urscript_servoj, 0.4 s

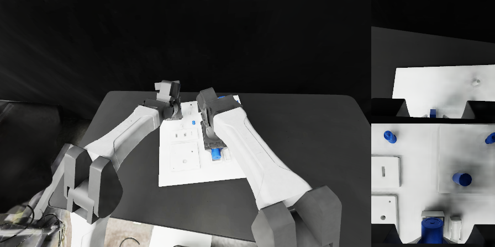R joints 25 136 125 -67 3 13, 423 -51 52, 20 4 -98, 21 -98 0, 29. L joints -15 140 119 -29 -15 -18, 583 131 30, 66 10 -74, 15 -99 0, 23. Camera 188 -39 598, 53 17 -83, 13 -98 -12
servoj([0.4322, 2.3725, 2.1759, -1.1743, 0.0439, 0.2212]) # right
rq_move(154) # right
servoj([-0.2565, 2.4350, 2.0695, -0.5092, -0.2692, -0.3104]) # left
rq_move(174) # left

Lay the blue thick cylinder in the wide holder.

servoj([0.4316, 2.4055, 2.1682, -1.1822, 0.0431, 0.2212]) # right
rq_move(255) # right
rq_move(173) # left
